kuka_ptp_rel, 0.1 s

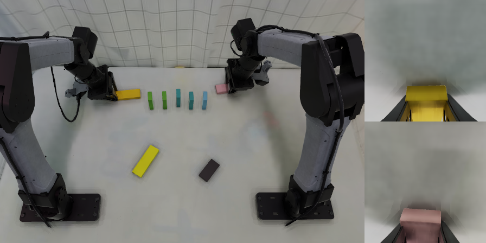R joints 16 119 81 -45 -8 97, 384 -174 17, 7 17 -98, -98 -15 -10, 30. L joints -7 113 69 -41 19 -105, 352 211 17, 4 -34 -94, 99 12 0, 30. Camera -91 4 738, 43 -2 -90, -1 -100 2

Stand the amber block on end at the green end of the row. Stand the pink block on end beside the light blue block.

R: PTP_REL {A1 0.08, A2 -0.02, A3 -0.19, A4 0.20, A5 -0.04, A6 0.01}
R: GRIP(0.0)
L: PTP_REL {A1 0.13, A2 -0.32, A3 0.26, A4 -0.49, A5 0.25, A6 0.76}
L: GRIP(0.0)
